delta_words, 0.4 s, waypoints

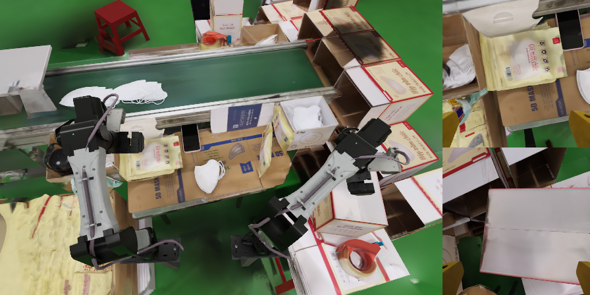R 439 667 311, 58 81 7, -5 13 -99, 93. L -305 648 397, -4 88 47, 100 2 4, 94. Camera 957, 1 86 51, 100 -1 0

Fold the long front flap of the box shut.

done
